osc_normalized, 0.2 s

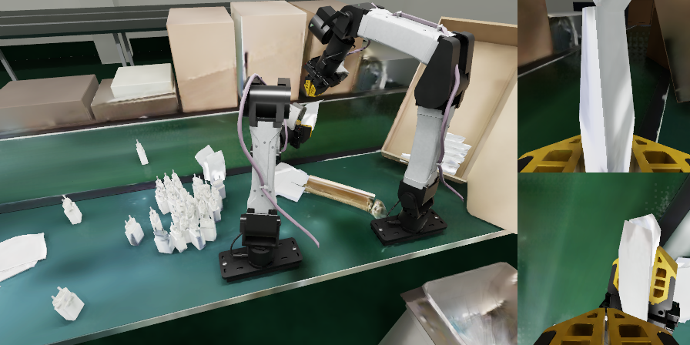R 375 -47 263, 39 18 -90, -82 -38 -43, 0. L 375 -42 141, 42 -90 -6, -90 -43 2, 21. Camera -361 305 613, 74 -19 -65, -24 -97 0

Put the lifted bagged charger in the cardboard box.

[-0.005, -0.001, -0.001, 0.000, 0.000, 0.000, 1.00, 0.003, 0.001, -0.004, 0.002, 0.005, 0.008, 1.00]
